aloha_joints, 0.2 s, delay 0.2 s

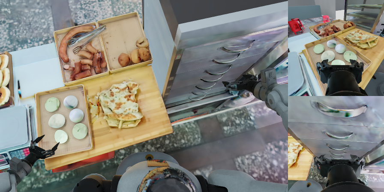R joints -64 -53 11 118 122 -20 -15, 459 -365 370, 58 19 -79, 31 -95 0, 102. L joints 151 -52 -89 -99 -47 -4 52, 215 540 133, 73 -33 -60, -41 -91 0, 92. Camera 91 46 1241, 31 0 -95, -1 -100 0
[2.638, -0.906, -1.551, -1.725, -0.824, -0.063, 0.909, 0.91, -1.115, -0.925, 0.187, 2.054, 2.137, -0.352, -0.265, 1.00]

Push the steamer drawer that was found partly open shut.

[2.650, -0.933, -1.618, -1.757, -0.836, -0.024, 0.942, 0.92, -1.116, -0.927, 0.186, 2.054, 2.139, -0.349, -0.267, 1.00]
